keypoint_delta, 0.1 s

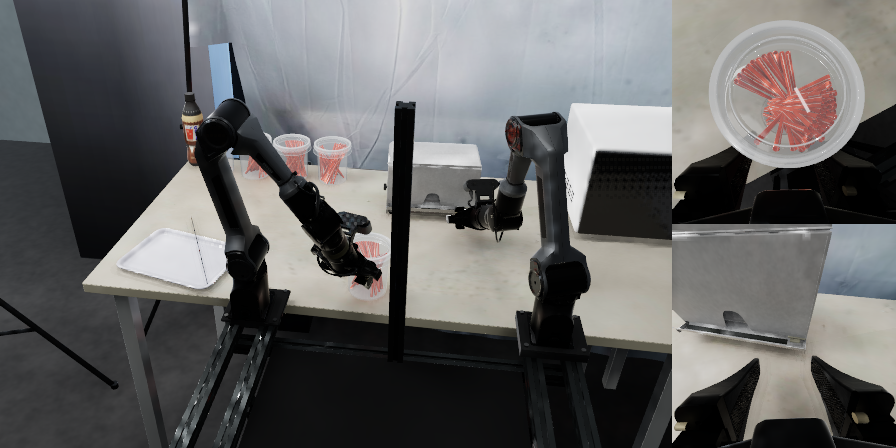R 346 791 1350, -12 48 87, 99 0 13, 65. L 40 774 1063, 29 86 41, 81 0 -58, 65. Camera 836, 0 52 86, 100 0 0

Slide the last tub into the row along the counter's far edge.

R500500500504500501496500499 L530500526486499524478501494
